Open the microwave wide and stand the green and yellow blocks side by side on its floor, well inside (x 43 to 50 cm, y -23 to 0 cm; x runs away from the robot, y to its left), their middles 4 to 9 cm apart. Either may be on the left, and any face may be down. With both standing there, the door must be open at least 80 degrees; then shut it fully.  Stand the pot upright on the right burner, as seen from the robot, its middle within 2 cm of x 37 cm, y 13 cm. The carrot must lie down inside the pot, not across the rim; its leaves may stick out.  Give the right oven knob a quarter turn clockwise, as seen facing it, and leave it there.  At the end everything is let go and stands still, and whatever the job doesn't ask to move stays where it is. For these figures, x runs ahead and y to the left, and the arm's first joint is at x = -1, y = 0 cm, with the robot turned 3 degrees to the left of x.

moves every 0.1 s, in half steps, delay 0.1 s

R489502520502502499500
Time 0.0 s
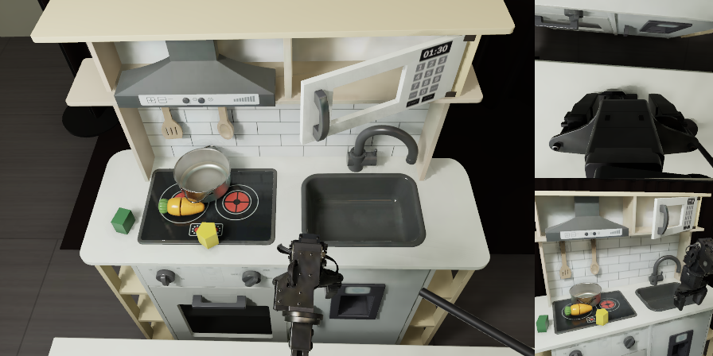C552 R506674328503599515400503496051

R476504541507500501500
R466508557509498500500
R463508564509500500500
R459508566506498499500
R458508569506498499500
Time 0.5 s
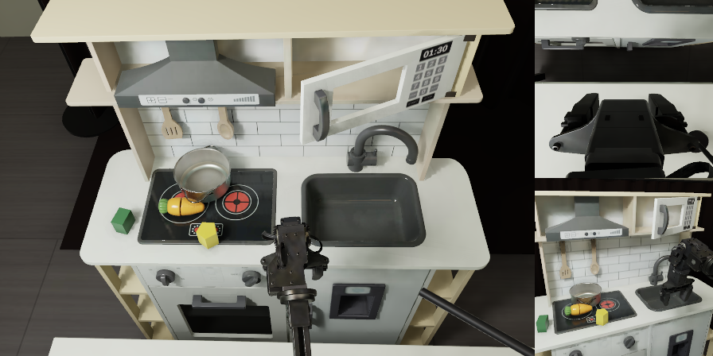C552 R500676341504598520400503504051

R457510567509498500500
R457510567509500500500
R459510566506500499500
R457508567506500499500
R457510567506502499500
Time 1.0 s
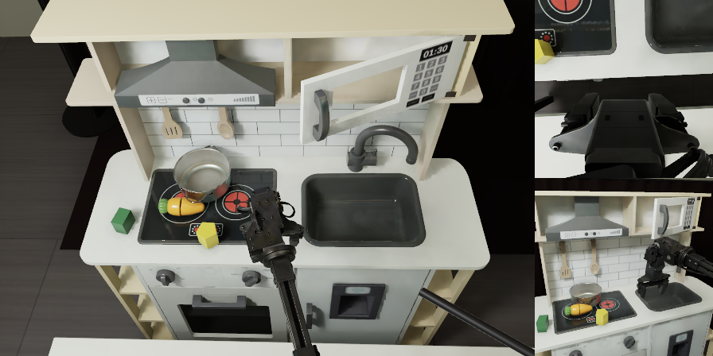C552 R492677357506596526400504509051

R457510567509502500500
R457512567509500500500
R456512565506500499500
R456510565506502499500
R455510566507502501500
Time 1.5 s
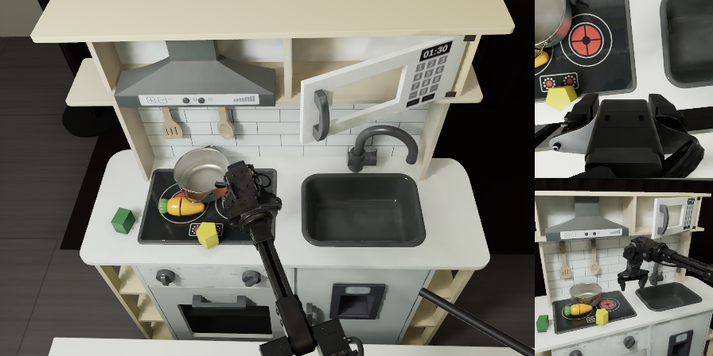C552 R484679372508594532401503515051

R455512566507502501500
R457512567509502500500
R457514562508500499500
R460514559506500499500
R463516551504500500500
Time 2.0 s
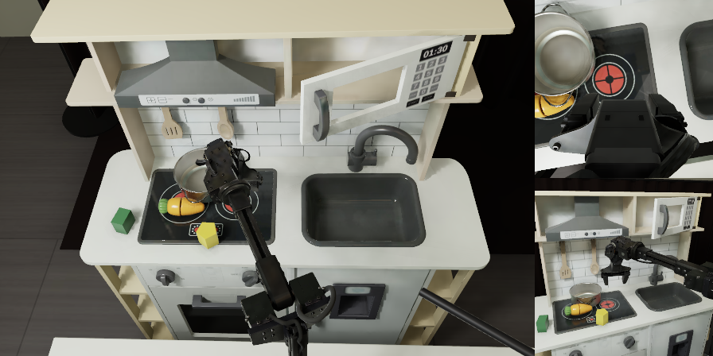C552 R476680388510592538402502520051

R469518544504500500500
R473520534504500500500
R476516526
R480514520
R483514516504498500500
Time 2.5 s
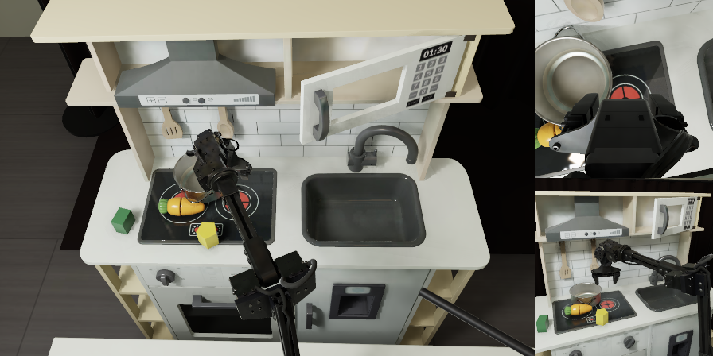C552 R472684397511591540403502523051

R486514513
R486512508
R488506503
R490506502
R489508505
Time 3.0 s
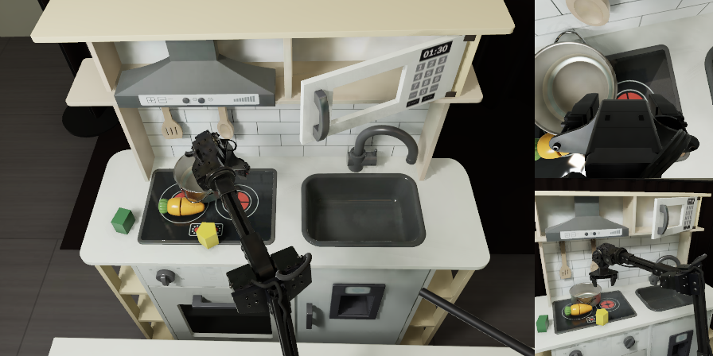C552 R471687400512591541403502524051

R491512504
R493516503
R491508500
R493504499
R495502498
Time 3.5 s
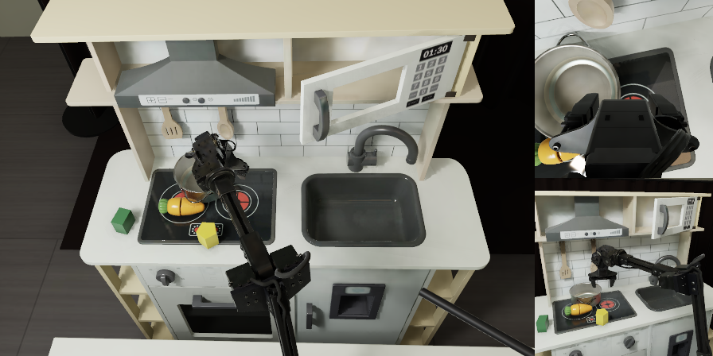C552 R470688401511590542403501524051

R493502499
R493502499
R493502499
R493500499
R493502499
R493502499
R493500499
R493500499
R493502499
R493502499
R493512503503496501479
R494522507503496501479
R496524506501496502488
R496524506
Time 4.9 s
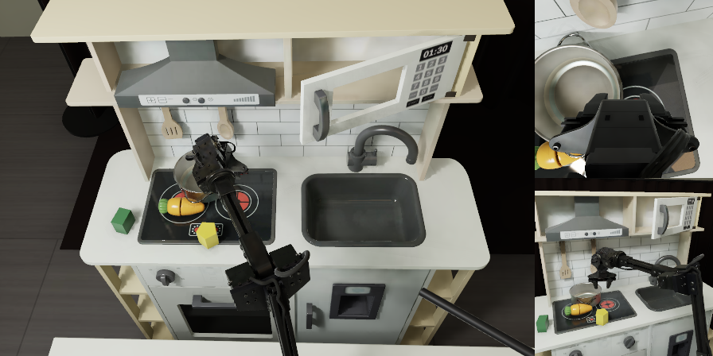C552 R470691402510590543403501522031

R496520506
R498518505
R498516505
R500514504
R500514504
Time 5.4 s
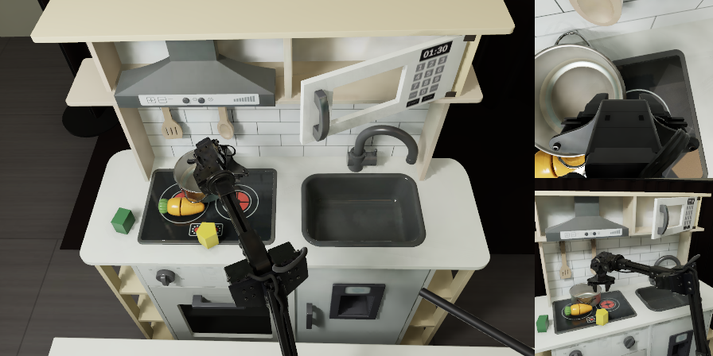C552 R469695403510590543402500522031

R498514505
R498514505
R500514504
R499510503
R498506501
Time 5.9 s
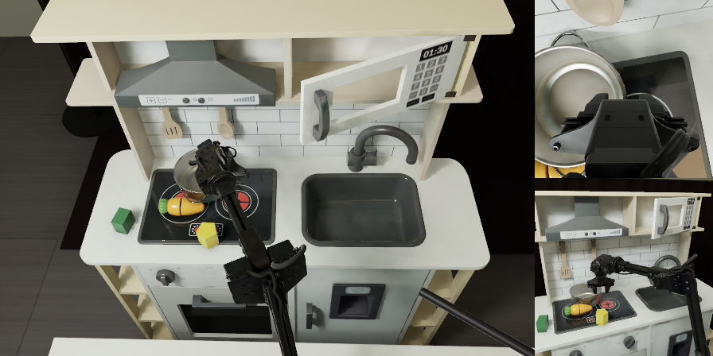C552 R470697405510590543402500521031

hold
hold
hold
hold
hold
hold
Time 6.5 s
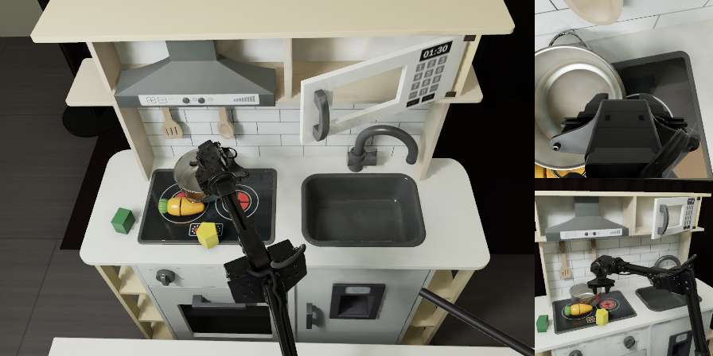C552 R469698405510590543402500521031

hold
hold
R500498500500500500469
R500498500500500500469
R500498500500500500483
R502500499500498500494
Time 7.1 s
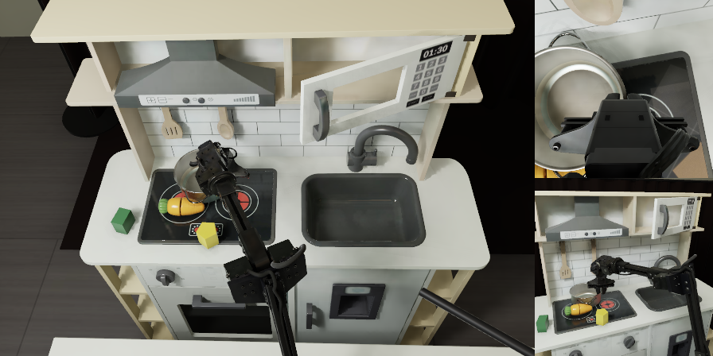C552 R469698405509590543402500521008

R499500498500498500494
R499500498500500500494
R514484492
R528472485
R542460477
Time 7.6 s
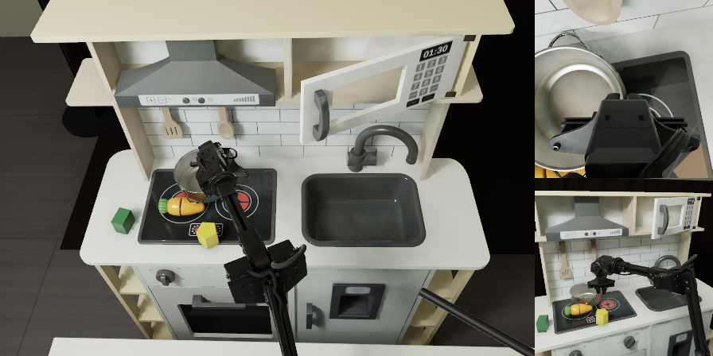C552 R470698404510590543402500521008

R551450473
R550452459
R540458447
R534472452
R530478465
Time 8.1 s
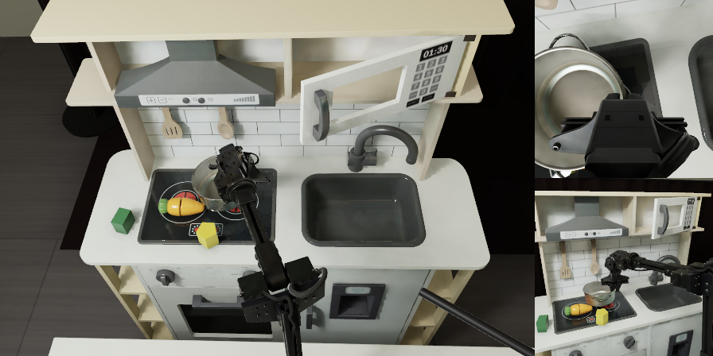C552 R481693395512591540403503522008

R528490490
R522500510
R517510508
R513518499
R508518494
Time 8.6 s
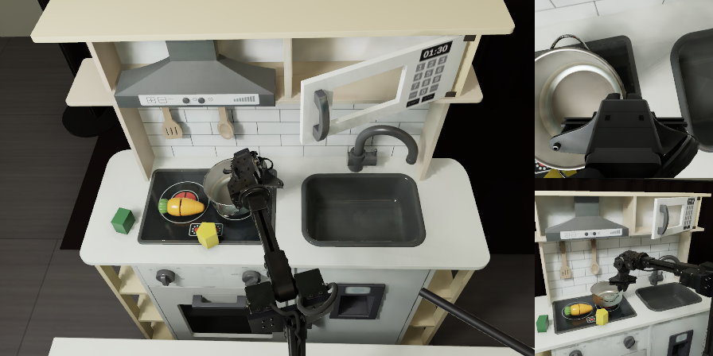C552 R487694393511590541403502522007

R505514498
R504510498
R501510497
R501512497
R501514497
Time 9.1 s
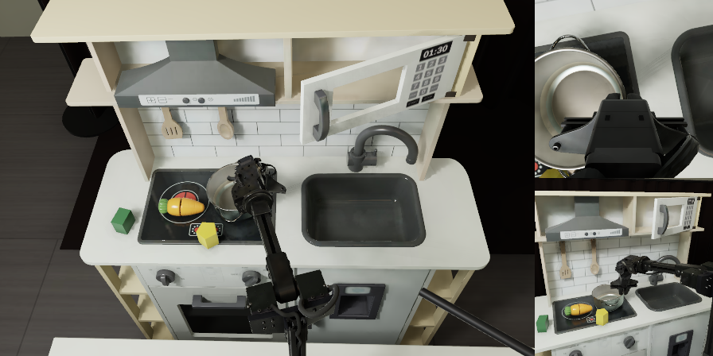C552 R488696393510589544402500522007

R503516497
R501514497
R501514497
R500510496
R503510497
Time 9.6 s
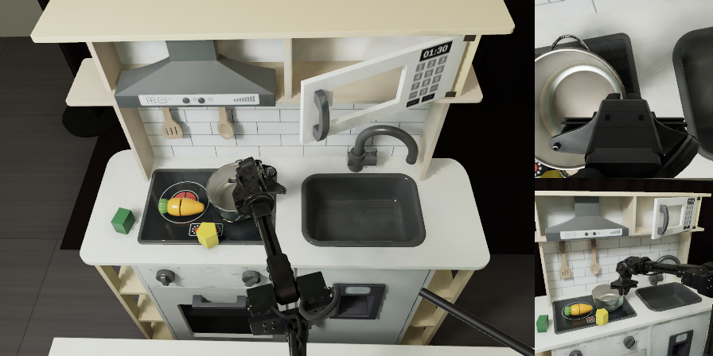C552 R487696393509589546402499521007

R503510497
R500510496
R500510496
R503510497
R503510497
R500510496
R500510496
R500510496
R503510497
R503510497
R500510496495500498540
R500508496495500498540
R498486490497500499536
R495460483502500499516
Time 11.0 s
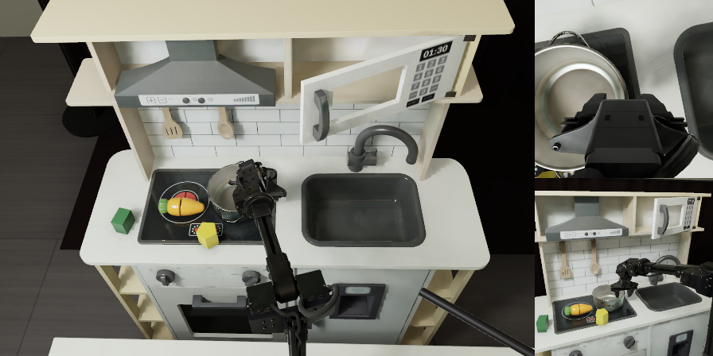C552 R488698393510590543402500521041

R485440476503494501505
R478424475505486502500
R466434487509472505500
R460456498509462505500
R460470502506460504500
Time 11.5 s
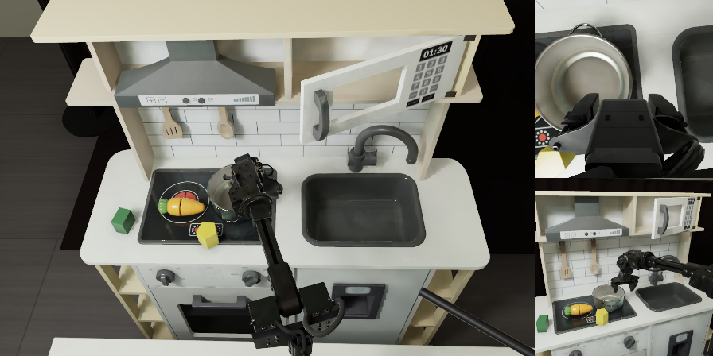C552 R484689388504590543400501507051

R460470502507460506500
R461470502507462506500
R461472502506462504500
R461472502506460504500
R461478500506460504500
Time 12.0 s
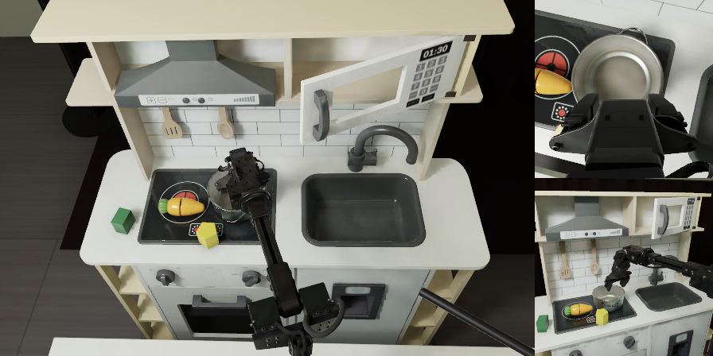C552 R477685389488589544403498477051

R461482502506460504500
R461486502504460505500
R461492500504460505500
R461498500502460504500
R461500500503460503500
